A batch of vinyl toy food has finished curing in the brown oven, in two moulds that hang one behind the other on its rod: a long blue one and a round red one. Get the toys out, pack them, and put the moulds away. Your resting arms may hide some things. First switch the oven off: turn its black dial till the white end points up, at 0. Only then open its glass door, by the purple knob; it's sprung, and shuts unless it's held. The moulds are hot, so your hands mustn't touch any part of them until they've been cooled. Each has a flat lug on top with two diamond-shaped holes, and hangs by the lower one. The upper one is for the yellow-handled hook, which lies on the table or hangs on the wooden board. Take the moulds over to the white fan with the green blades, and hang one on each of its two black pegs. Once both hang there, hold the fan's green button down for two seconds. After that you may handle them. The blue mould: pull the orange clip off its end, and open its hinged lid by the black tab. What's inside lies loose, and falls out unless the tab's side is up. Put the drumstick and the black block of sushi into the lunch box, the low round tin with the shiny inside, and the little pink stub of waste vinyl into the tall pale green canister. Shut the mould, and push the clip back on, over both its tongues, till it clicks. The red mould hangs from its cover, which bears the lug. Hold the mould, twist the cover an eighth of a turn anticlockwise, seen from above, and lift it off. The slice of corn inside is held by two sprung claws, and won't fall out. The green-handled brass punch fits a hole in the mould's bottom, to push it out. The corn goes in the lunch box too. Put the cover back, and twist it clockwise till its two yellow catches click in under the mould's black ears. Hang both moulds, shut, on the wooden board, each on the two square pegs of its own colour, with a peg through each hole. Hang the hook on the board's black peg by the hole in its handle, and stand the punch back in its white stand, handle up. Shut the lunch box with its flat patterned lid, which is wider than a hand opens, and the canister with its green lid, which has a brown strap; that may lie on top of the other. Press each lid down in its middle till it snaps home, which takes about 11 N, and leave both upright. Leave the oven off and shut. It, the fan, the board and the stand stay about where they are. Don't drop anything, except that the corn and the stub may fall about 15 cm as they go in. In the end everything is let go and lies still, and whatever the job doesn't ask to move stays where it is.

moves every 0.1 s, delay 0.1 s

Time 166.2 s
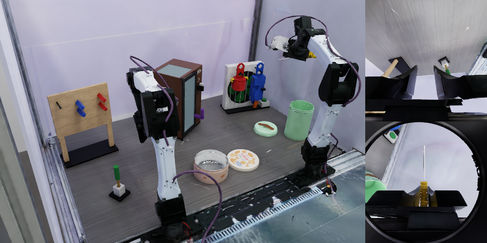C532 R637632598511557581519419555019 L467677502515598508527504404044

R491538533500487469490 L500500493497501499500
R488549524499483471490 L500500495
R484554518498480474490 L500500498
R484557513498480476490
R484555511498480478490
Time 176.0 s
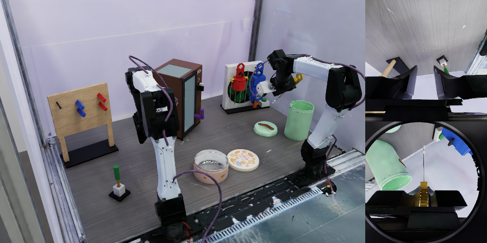C532 R626663580523575563467445577019 L467677500516599505526501403044

R503493498
R501496499
hold
hold
hold
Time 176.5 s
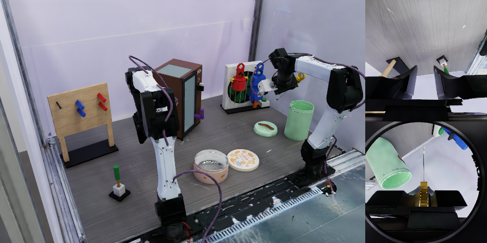C532 R627660579525573563469444577019 L467677500516599505526501403044

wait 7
R490495479497501502490
R482489457494503503490
R468488440489504508490
R460490432486504512490
R459496432482506515490
R458503433478507516490
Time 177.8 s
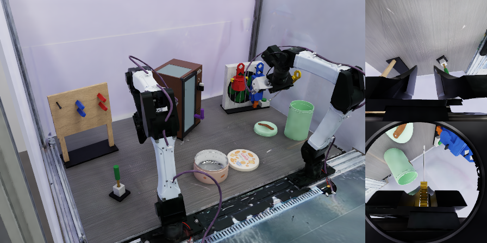C532 R615654566517578560472445579019 L467677500516599505526501403044

R449507437474506520490
R441510441472504522490
R431511446470502527490
R424510449470500530490
R417508454470498533490
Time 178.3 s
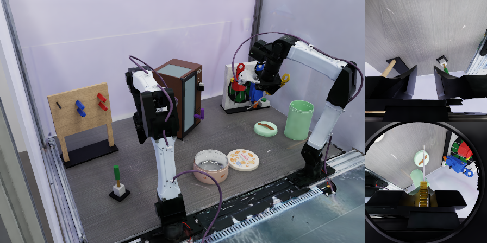C532 R593652548492591541486458590019 L467677500516599505526501403044

R412506457470496534490
R412513461472495533490
R412518465473495531490
R414522470477494530490
R415526474479492529490
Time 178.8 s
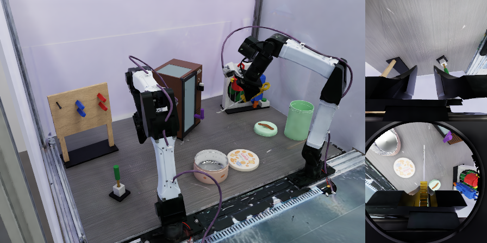C532 R565654536457589516494480598019 L467677500516599505526501403044

R417530480483491528490
R417530484486490529490
R420533488489489529490
R422536490492489528490
R424538492494488528490
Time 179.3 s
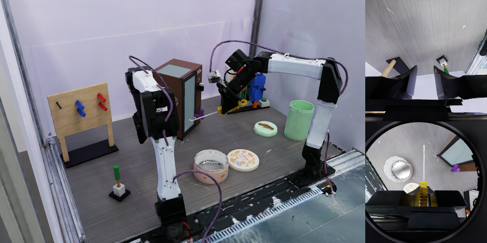C532 R542666532434575500491493599019 L467677500516599505526501403044

R425537493495487527490
R427536492495487527490
R429535491495487527490
R435538489495487525490
R440540488494487523490
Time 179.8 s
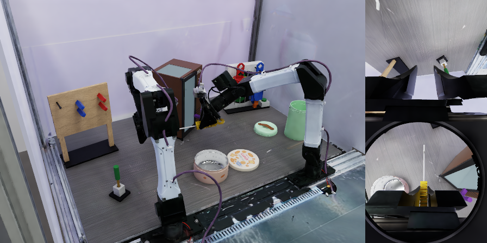C532 R521683533420560492485494599019 L467677500516599505526501403044

R452542488494489518490
R464543487494490513490
R480538487496492508490
R490533487497493504490
R497529487498494502490
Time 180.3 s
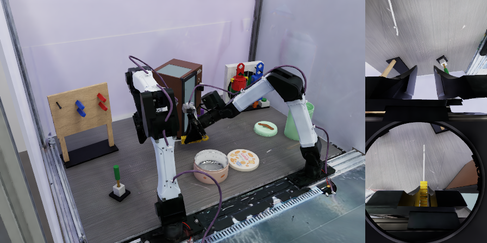C532 R506703534414548484480497598019 L467677500516599505526501403044

R500528487498494501490
R502527485497494500490
R504527484496494499490
R504519484496494499490
R503513485497494500490
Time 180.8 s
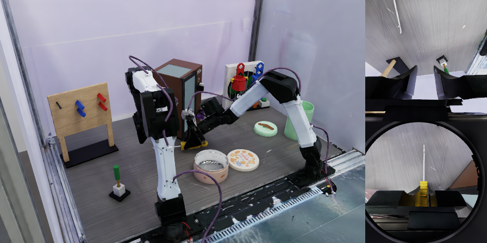C532 R506711534414549483480498598019 L467677500516599505526501403044

R503509485497494501490
R503509485497494501490
R503509485497494501490
R502509485497494501490
R502509485497494501490
R502508487497495501490
R501506490498496500490
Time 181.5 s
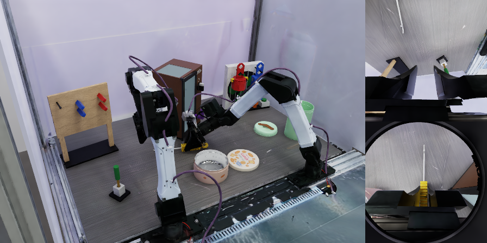C532 R506712532414548481478499597019 L467677500516599505526501403044

R500503495
hold
hold
hold
hold
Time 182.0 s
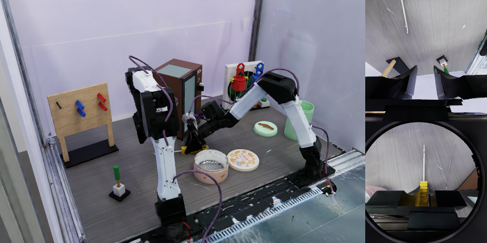C532 R506713530415548477475501597019 L467677500516599505526501403044

R500500501501500500528
R500500501501500500528
R500500501501500500526
hold
hold
hold
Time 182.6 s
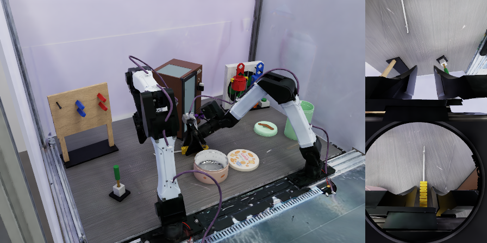C532 R506713530415547477474500597046 L467677500516599505526501403044

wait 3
R503485509500504498500
R505470517500507496500
R516459523500512496500
R525446527500515497500
R538442541503522503512
R550449552503528507512
